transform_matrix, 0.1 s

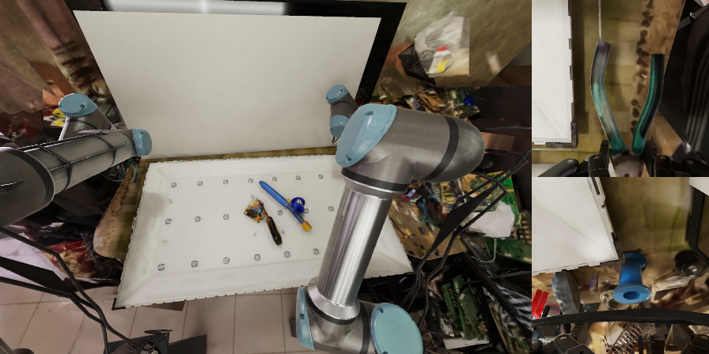R 643 -602 103, -19 -71 -67, 96 -26 0, 88. L 675 410 50, 17 -1 -99, 2 100 0, 39. Camera 69 2 751, 55 -14 -82, -15 -99 7
right matrix: 0.177 0.965 -0.194 0.643 0.648 -0.263 -0.715 -0.602 -0.741 0.001 -0.672 0.103; gripper: 0.088
left matrix: -0.986 0.019 0.168 0.675 0.018 1.000 -0.006 0.410 -0.168 -0.003 -0.986 0.050; gripper: 0.039

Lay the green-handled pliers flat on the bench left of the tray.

right matrix: 0.178 0.965 -0.194 0.643 0.648 -0.263 -0.715 -0.602 -0.741 0.002 -0.672 0.103
left matrix: -0.985 0.018 0.172 0.679 0.018 1.000 -0.006 0.408 -0.172 -0.003 -0.985 0.030; gripper: 0.000
